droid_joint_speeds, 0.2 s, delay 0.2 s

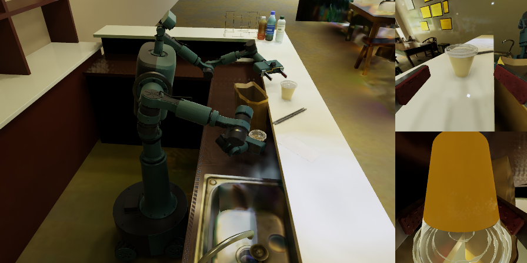R joints -2 73 120 91 122 55 -27, 616 -114 255, 61 73 -30, -77 64 0, 76. L joints -153 -91 101 -63 -79 69 61, 765 139 488, 28 -95 -15, -96 -28 -1, 86. Base. Camera 230 -1275 1112, 5 82 -56, 100 -6 0

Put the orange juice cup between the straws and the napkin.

[0.77, -0.27, -0.04, 0.74, 0.39, -0.08, -0.17, 0.17, 0.00, 0.00, 0.00, 0.00, 0.00, 0.00, 0.00, 0.00, 0.000, 0.000, 0.00]
